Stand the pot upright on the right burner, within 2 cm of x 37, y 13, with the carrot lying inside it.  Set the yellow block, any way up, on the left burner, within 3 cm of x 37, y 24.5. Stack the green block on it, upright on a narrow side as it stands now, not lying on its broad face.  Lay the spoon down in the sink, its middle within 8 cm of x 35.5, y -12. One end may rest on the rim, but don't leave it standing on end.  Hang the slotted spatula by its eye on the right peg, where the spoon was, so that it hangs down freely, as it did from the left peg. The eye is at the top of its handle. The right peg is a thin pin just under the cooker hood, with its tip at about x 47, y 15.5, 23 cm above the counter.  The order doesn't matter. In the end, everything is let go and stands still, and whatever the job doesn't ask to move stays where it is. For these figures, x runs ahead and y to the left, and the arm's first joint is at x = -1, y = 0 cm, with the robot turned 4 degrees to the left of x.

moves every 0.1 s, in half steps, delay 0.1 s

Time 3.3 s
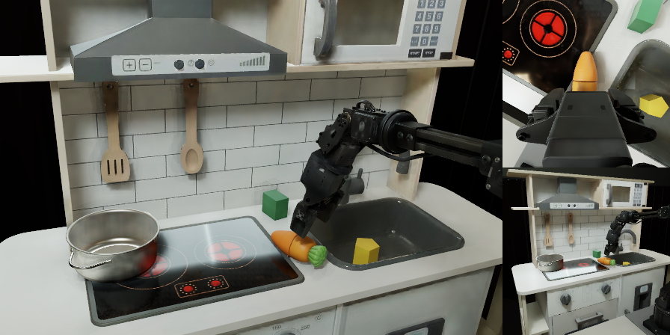C523 R524585400476595519438500421051

R492494505
R492494505
R492494505
R492496505
R492494505
R492494505
R492494505
R494494504
R492494505
R494494504
R492494505
R492494505
R494494504
R494496504
R494494504
R494494504
R492494505
R487512507
R479528510
R479540510
R479540510
R483536508
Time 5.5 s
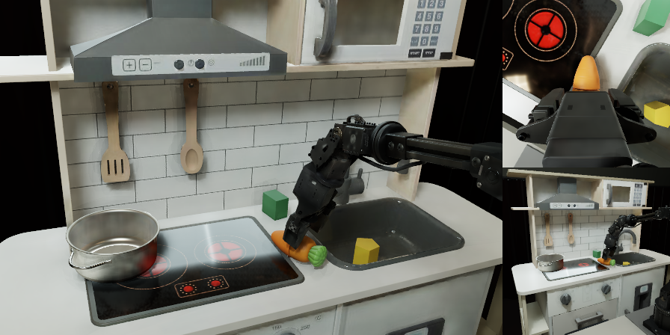C523 R522591402475595520439501421051

R485534507
R488518505502502504473
R492506503502500504473
R492496503502500504484
R492494505502502504488
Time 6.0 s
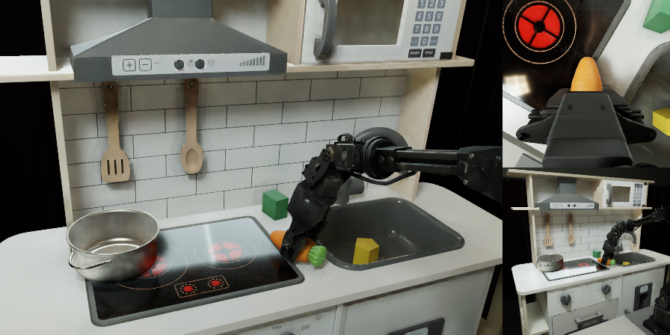C523 R520597402475595519439500421037

R494496504502502504488
R494496504502500504488
R492472505
R492452503
R493442507504502504490
R494444504
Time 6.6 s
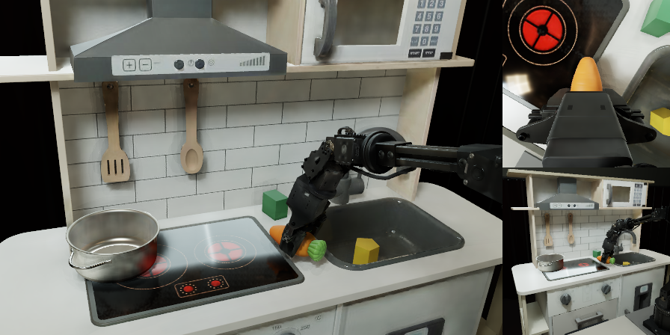C523 R520594402475595518439499421037

R494460504506502503490
R494476504506502503490
R496486502
R496486502
R496486502
R496486504
R496488502
R496488502
R496488502
R496488504
R496488502
R496488502
R496488504
R496488504
R494488503
R496488502
R496488502
R496488504
R496488504
R496486504
R496488504
R496488502
R496488502
R496488504
R496488502
R482468502504504502490
R468450499504506502490
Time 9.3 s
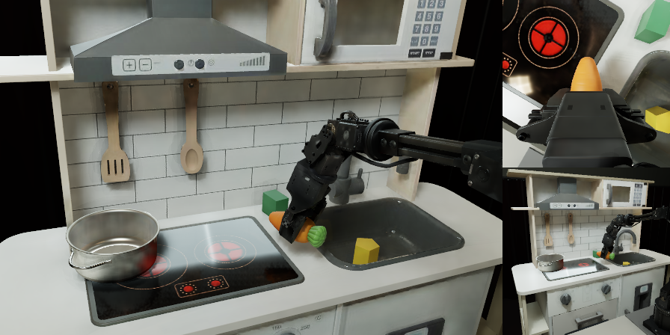C523 R519589403474595518438498421037

R443454495506508503490
R429470490504510502490
R423478489504508502490
R421484489504508500490
R419486487502508500490
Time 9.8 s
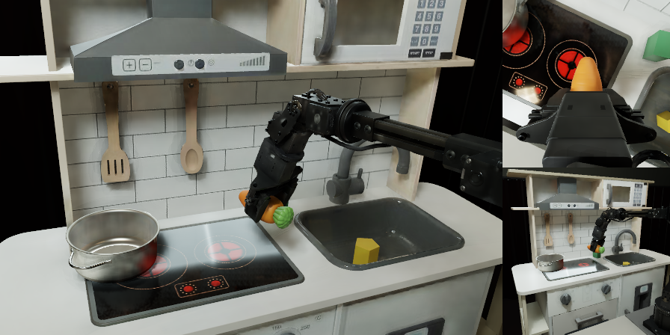C523 R506581401475594523431499428037

R416484485502508502490
R416488485502510502490
R419494487502510500490
R419496487502510500490
R418500485502510502490
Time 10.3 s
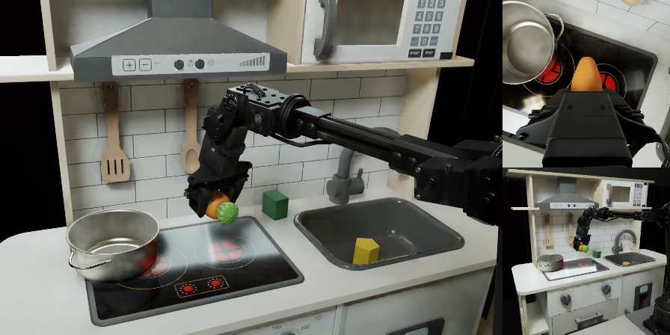C523 R488578398478594525423499436037

R418502485502510502490
R418504485502510500490
R418506485502510500490
R418510485502510500490
R418512485502510502490
